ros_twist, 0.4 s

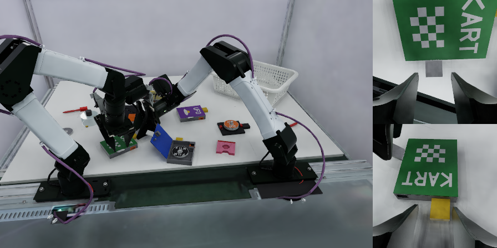R 244 145 25, -50 84 -22, 86 51 -3, 45. L 145 191 48, 30 17 -94, 50 -87 0, 45. Camera -575 52 607, 82 -9 -56, -11 -99 0

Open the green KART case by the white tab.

right_twist: {linear: {x: -0.001, y: 0.000, z: -0.026}, angular: {x: 0.00, y: 0.00, z: 0.00}}
right_gripper: {position: 0.046}
left_twist: {linear: {x: -0.004, y: 0.003, z: -0.026}, angular: {x: 0.00, y: 0.00, z: 0.00}}
left_gripper: {position: 0.046}
